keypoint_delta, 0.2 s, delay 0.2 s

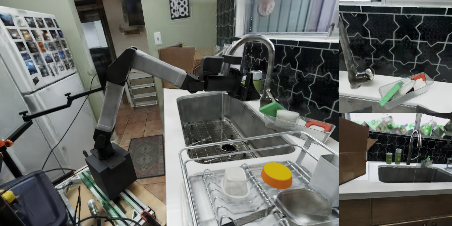R 287 257 615, 97 17 16, 17 -3 -99, 74. Camera 687, -6 43 90, 99 13 0

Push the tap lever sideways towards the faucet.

R529522565504474499503478498
